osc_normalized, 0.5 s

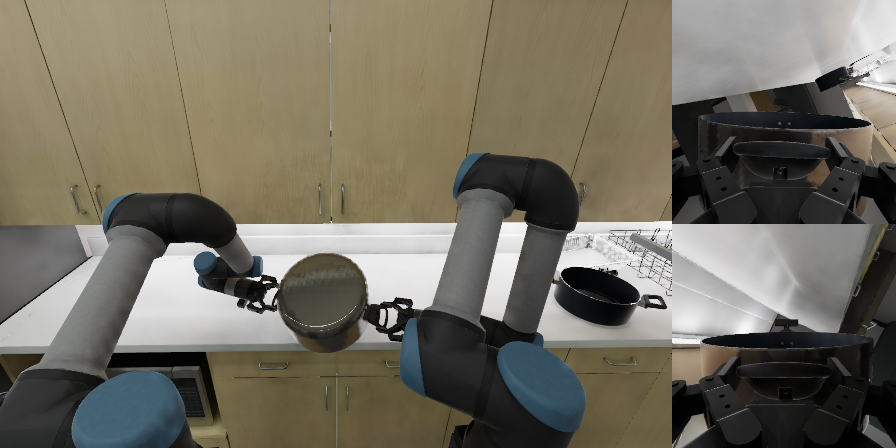R 496 -177 96, 44 89 -15, -84 34 -43, 75. L 629 166 90, -30 -94 -15, 84 -34 42, 74. Camera -300 39 800, 91 -8 -41, -8 -100 0

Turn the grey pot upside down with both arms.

[0.065, -0.018, -0.075, -0.072, 0.181, -0.008, 0.19, 0.006, 0.005, -0.077, 0.171, 0.097, 0.095, 0.20]
